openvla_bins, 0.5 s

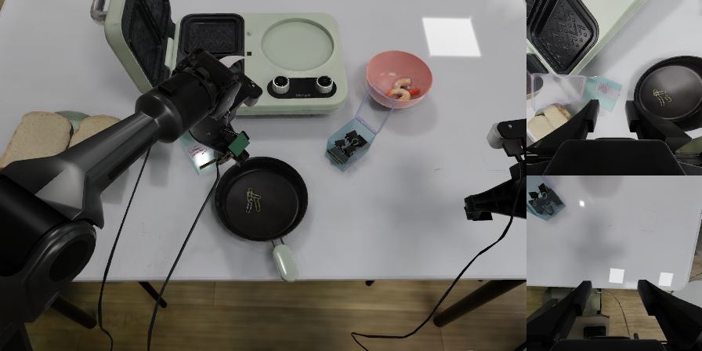R 346 44 587, 6 26 96, 99 -11 -3, 70. L -93 -57 690, -13 24 96, 74 67 -7, 39. Camera 680, 0 -47 -88

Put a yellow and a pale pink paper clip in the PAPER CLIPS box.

128 128 128 128 128 128 213 156 158 123 111 123 79 120
